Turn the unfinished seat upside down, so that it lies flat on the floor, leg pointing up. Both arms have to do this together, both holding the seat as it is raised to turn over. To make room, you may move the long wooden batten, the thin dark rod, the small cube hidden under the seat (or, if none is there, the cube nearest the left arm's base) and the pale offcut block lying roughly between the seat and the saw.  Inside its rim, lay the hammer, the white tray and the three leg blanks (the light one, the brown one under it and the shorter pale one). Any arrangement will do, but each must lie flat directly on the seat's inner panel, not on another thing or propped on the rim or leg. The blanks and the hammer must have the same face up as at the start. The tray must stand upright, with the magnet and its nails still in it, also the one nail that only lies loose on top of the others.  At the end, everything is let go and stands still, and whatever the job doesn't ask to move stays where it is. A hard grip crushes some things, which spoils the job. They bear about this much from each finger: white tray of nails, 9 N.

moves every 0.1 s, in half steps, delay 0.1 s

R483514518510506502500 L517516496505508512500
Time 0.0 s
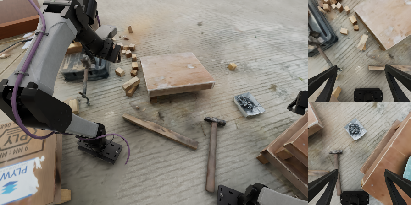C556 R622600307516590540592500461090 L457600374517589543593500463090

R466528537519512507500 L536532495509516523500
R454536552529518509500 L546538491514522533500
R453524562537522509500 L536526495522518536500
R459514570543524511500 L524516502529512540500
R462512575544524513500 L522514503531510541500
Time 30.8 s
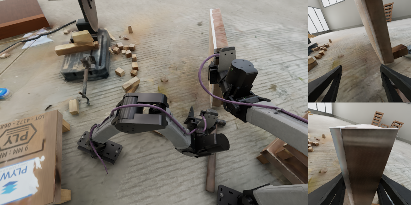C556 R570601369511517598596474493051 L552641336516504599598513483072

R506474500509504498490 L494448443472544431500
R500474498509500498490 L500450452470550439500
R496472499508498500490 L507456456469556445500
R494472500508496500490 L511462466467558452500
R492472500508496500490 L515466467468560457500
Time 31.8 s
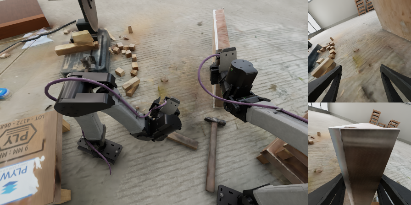C556 R572602369516517597595471490051 L516642349526522594590531468072

R441484506508494485490 L535468476467554469500
R419492508507492479490 L535470478466552471500
R406496511506490475490 L536472480466552473500
R400500514507490471490 L537470485466550471500
R397500515507490471490 L540470488468548471500
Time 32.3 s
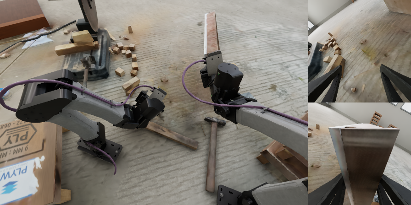C556 R564606369518517597589455491051 L501643358525538589582541460072

R393500514507490471490 L544472489469546469500
R393500514507488473490 L548470491469544467500
R396500513509488473490 L548466498470542465500
R396502511508488475490 L552458505471540462500
R396504511508488475490 L561446513474540454500
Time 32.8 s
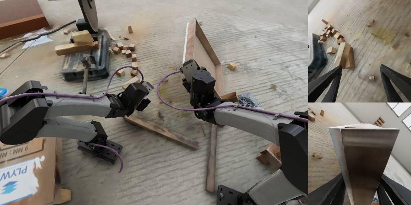C556 R549615370520518596575434497051 L483649365516559579575545451072

R396504513510488476490 L568432524480540448500
R396506511510486476490 L572426533484540442500
R394506510510484476490 L575422540489540439500
R395508508508484475490 L576420548494540434500
R395508508508482475490 L576422557498542434500
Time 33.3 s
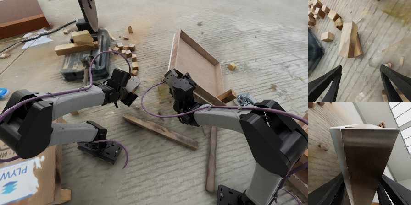C556 R536628372522518596556417503051 L468652371512577562575534443072

R395512506508482475490 L574422566504544429500
R396514504506480475490 L572416576510546426500
R411492502510480486490 L592408567522544431500
R425470502513480497490 L611400557532540440500
R434450500516482508490 L626396548536538447500
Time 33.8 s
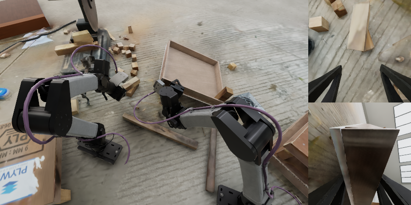C556 R528640373524519595536407510051 L457656376525584548577512438072

R438442501517482513490 L617398550535530451500
R438442501517482513490 L610398553537526454500
R438444501517482513490 L608398554537524454500
R442446502515484512490 L598406552534520455500
R439480503511484499490 L558426562529520450500
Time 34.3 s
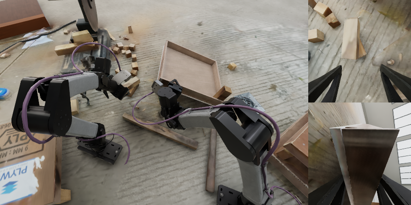C556 R525639373522517596536407509051 L463653377535581547572510431072

R443518504502486484490 L519446573522520446500
R454556503497488470490 L501480579520514455500
R472574503492494465490 L507498570521514466500
R491560502493498469490 L528492552525516475500
R501546504496500476490 L530474543526514480500
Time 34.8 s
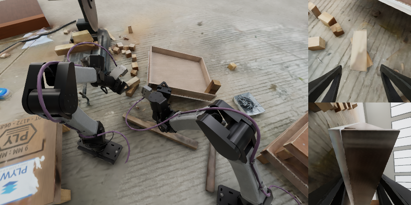C556 R513645372514516598521403513051 L462654386549574547571497430072

R503536503498500485490 L526464535527512482500
R505534505499502487490 L526462529525510484500
R505532503499502489490 L524466527521508483500
R506524501500502494490 L523468524518508484500
R508520500500502494490 L521470522518508484500
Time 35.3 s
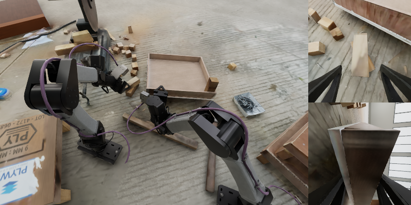C556 R511652372514517597508402516051 L463654388551571549570499428072

R508520500 L520472519516506486500
R506522500501502496490 L516478517513506489500
R506524500499502496490 L511484513510504492500
R507526498500502494490 L506490508507502496500
R507520498 L501494504
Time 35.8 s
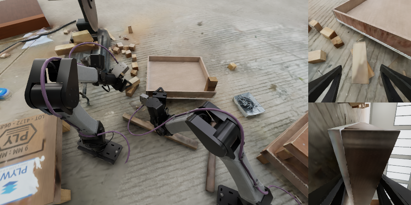C556 R511655372514518597502402518051 L466651390557565551567499426072

R508516500
R508510500
R508508500 L499504498
R510508501 L497506495
R508508500 L499504498
R508508500 L499504498
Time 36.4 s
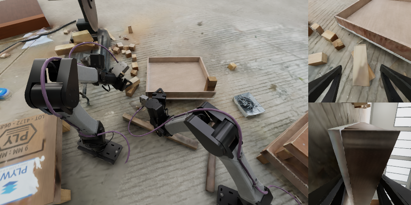C556 R511656372514518597500402518051 L466650391558563552567500426072

R508506500
R508506500
R508506500
R508504500
R506504500
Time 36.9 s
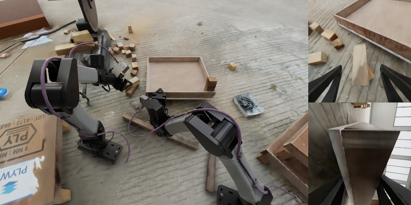C556 R511656372514517598500401517051 L466650390558563552567500426072

R507504498
R505504497
R505506497
R505506497
R505506497
R503508497
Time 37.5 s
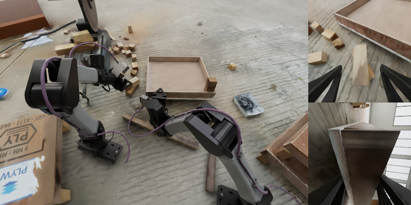C556 R511656372514516598502401516051 L466651391557563552567500426072

R503508497
R503508497
R503508497496500499529 L505510505500500500484
R502508499494500499529 L510524511500500500484
R502516500482500498524 L514536516500500498492
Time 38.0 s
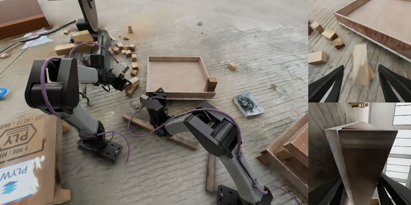C556 R511655372516515598502401515066 L466651391557564552567500426061

R499530504468496498500 L518544519
R500532506455494499500 L519540521
R499524510448492501500 L518534525
R499516512443492504500 L516530527506498500500
R504516509441492504500 L514530524
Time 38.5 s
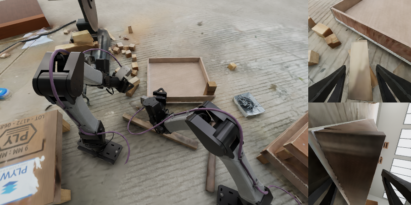C556 R512661372518530594500405530079 L469659393557564551567498426057

R509522504439494503500 L510518519
R519532497434494502500 L507508514
R525536492432496499500 L503500511
R528538488430496499500 L502502507
R529544485431498497500 L503504503
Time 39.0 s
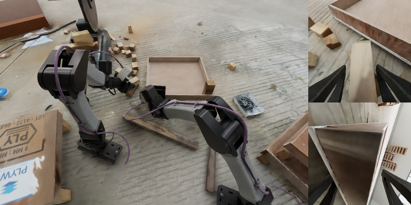C556 R510661376514553583502416554079 L470662395557563552568499427057

R533560477429498494500 L503504503
R536578466432500493500 L504506501
R539592452435500490500 L502504500
R540588438443500488500
R538574431453502488500
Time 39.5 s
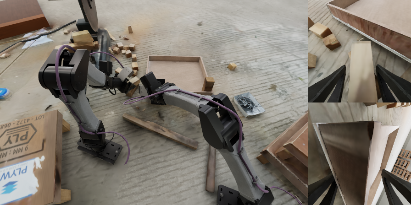C556 R509660379510570571503429570079 L470662395557563552568500427057

R534558432463502491500
R531548436469502492500
R530538439473502493500
R522528438474502496500
R520536431470500495500
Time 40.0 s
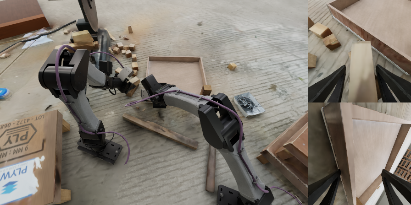C556 R512663376513573567502432573079 L470662395557563553568500427057

R519546426468500494500
R520552429467500494500
R518556430465498493500
R515558432465496493500
R516562430463496493500
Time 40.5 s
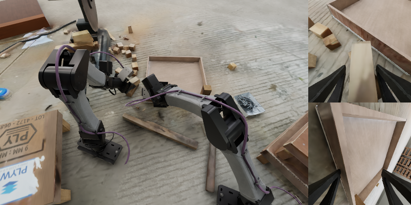C556 R513661375513571569504430571079 L470662395557563553568500427057

R516562430463496493500
R513560431463496493500
R515556434463496491500
R515550442465496491500
R519542449469496490500
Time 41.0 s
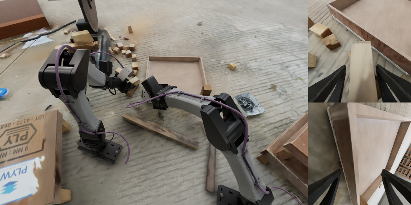C556 R512663372512574566505433574079 L470662395557563553568500427057

R521534458474498489500
R521528466480498489500
R519518476486500490500
R517514484490500491500
R513508489494500492500
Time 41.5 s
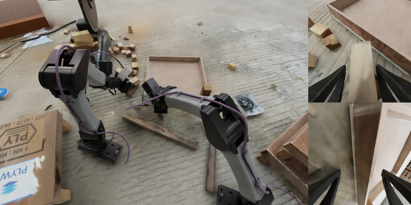C556 R514667367513580559503440580079 L470662395557563553568500427057

R508504494497500495500
R504502499
hold
hold
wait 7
R500472498 L500500500500500500460
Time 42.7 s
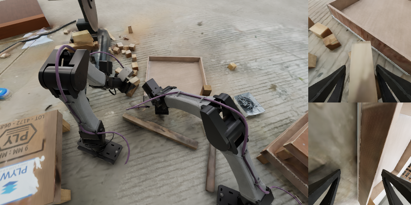C556 R515668366515581557502442582079 L470662395557563553568500427057

R500444492 L500500500500500500460
R503418486499502504500 L500500500500500500463
R504396483500502508500 L502498500500500500464
R519396482499510520500 L500498500500500500464
R535408478497516530500 L500496500
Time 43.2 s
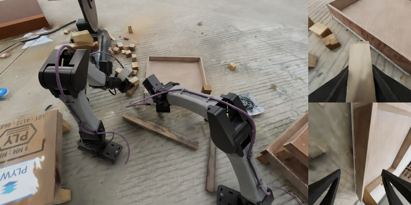C556 R516658365515581557502442581079 L470663395557563552568500427038

R554430473494520533500 L502474500
R571454471489524534500 L502450500
R575468472487526534500 L519432507497494503490
R569468472489526536500 L537418516501490504490
R565466473491524537500 L562426526501490504490
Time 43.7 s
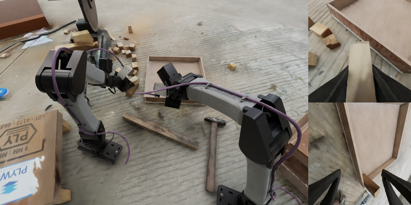C556 R528644360508583556523444580079 L472658395556566551568498427038

R565464473493524537500 L567446527499490504490
R564464475495526538500 L569464530499490504490
R564466475495528538500 L568472534500490502490
R564466477496528538500 L571480537500490502490
R564466477496528538500 L571484539502490500490
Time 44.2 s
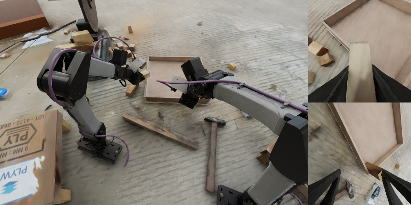C556 R544636355502585553546452575079 L487651398554568550568500427037

R564468475496528538500 L573482539504490499490
R564468477496530538500 L575480540505490497490
R564470475496530538500 L578476542507490498490
R565472473496530538500 L579474545509490496490
R563474471496530540500 L580476543509490496490
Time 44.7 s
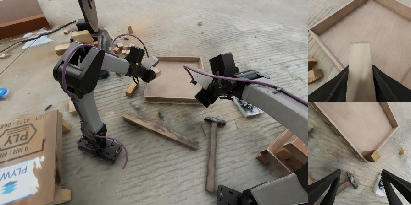C556 R561628352497583555569462562079 L503652402552570549569500427037

R563474471498532541500 L578480542507490496490
R561474472498532541500 L580480543508490494490
R561476472500532541500 L580480543508490494490
R561474472501532544500 L580480541508490494490
R561474470501534544500 L581482539508490494490
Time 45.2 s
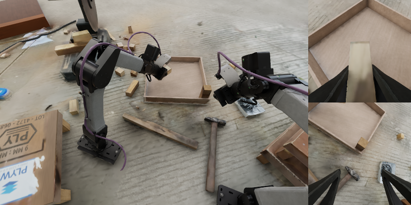C556 R577622347494581558587476543079 L519652407551569551570501428037

R561472472503534544500 L581484537508490494490
R558472474505532545500 L581484537508490494490
R558474474507532545500 L581484539508490494490
R558472475507532545500 L581486539508488492490
R556470475509532546500 L581488537508488492490
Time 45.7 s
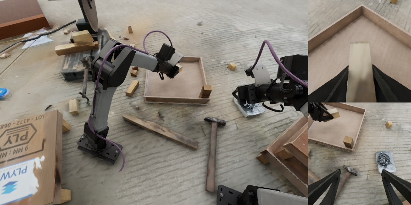C556 R594615341493576565598494517079 L536653412551568552571501429037

R555468477511532546500 L580490535508488492490
R553468476513532547500 L582492535506488493490
R553466476515530545500 L579492537506488493490
R528476487512518536500 L554488530506490493490
R525474490513514532500 L545492526506490493490
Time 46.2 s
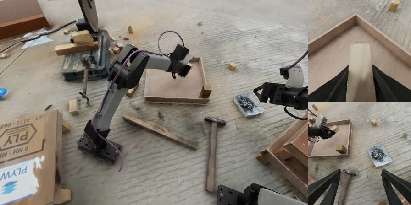C556 R610609335496569572599515492079 L552656417551566555573500431037

R524474494512512528500 L542494523505492495490
R529472493513514528500 L546494528508492494490
R522474495511510521500 L538490520507494496490
R513472499512506518500 L530494514505496495490
R510472502511504515500 L525494515505496495490
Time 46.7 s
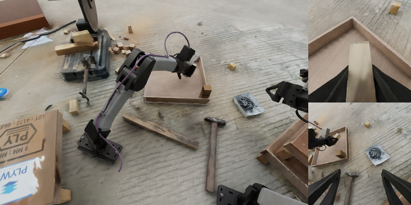C556 R617607332496566575594527481079 L559658419551566556574500433037

R514470502511504513500 L524492519505496495490
R516470502512504511500 L523492516507496496490
R514468503512504509500 L523492514507496496490
R511466505512502509500 L524492512508496494490
R511464505512502509500 L523490514508496494490
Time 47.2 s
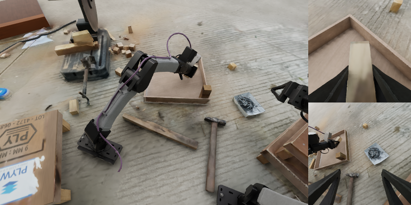C556 R620607331497564576592532477079 L562661420550566555574500433037

R513462505513502507500 L523490514506496493490
R509466506511500507500 L519484515508496494490
R502472507509498506500 L515480514508496494490
R500476508509498506500 L512478511508496494490
R498478508507498506500 L512478511508496494490
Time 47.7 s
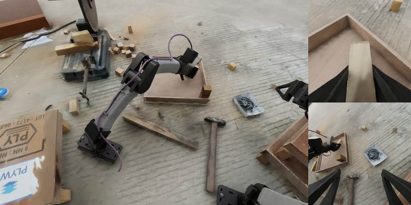C556 R622604330498563578590534475079 L564663421550567555574500432037

R498480508507498504500 L512478511508496494490
R498480508507496504500 L512478511508496494490
R500482508507498504500 L512478511506498493490
R500488506 L510482509506498493490
R501496504 L506488508505498495490
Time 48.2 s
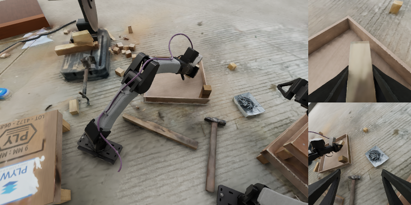C556 R622602331496560580590537476079 L564661421551565557574500433037

R501500504 L503494505
R503500503
R503502503
R503502503 L500504498
R503502503 L499504498
